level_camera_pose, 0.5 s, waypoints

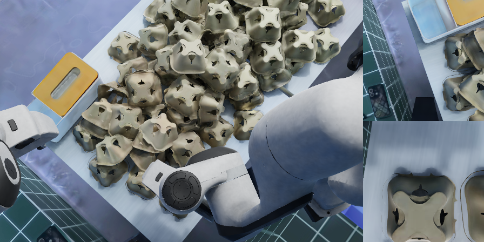R -2 895 26, -1 100 1, -84 -1 55, 78. L -330 690 94, 0 100 -2, 86 1 51, 78. Camera 1010, 0 97 24, 100 0 0
R500724256499600501416499555078 L418673274500600498586501551078

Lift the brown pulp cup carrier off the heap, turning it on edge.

R499743254500600500419500558078
